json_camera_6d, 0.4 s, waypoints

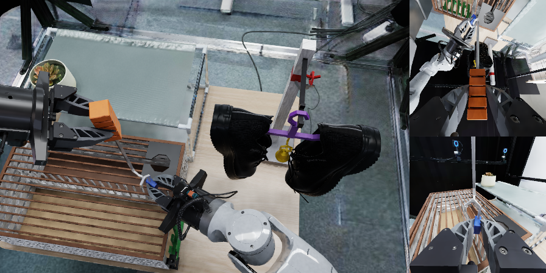R -110 107 745, -79 -32 53, 56 -74 38, 13. L -156 -22 532, 84 9 54, -19 -87 45, 29. Camera 928, 0 -46 -89
{"right": {"position": [-0.110, 0.107, 0.745], "rotation": [-0.267, -0.595, -0.758, 0.559, -0.736, 0.382], "gripper": 0.013}, "left": {"position": [-0.156, -0.022, 0.532], "rotation": [-0.513, 0.480, 0.712, -0.193, -0.872, 0.449], "gripper": 0.029}}

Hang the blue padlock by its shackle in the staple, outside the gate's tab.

{"right": {"position": [-0.100, 0.112, 0.731], "rotation": [-0.256, -0.591, -0.765, 0.554, -0.738, 0.385], "gripper": 0.000}, "left": {"position": [-0.136, -0.069, 0.601], "rotation": [-0.826, 0.182, 0.534, -0.062, -0.970, 0.234], "gripper": 0.000}}
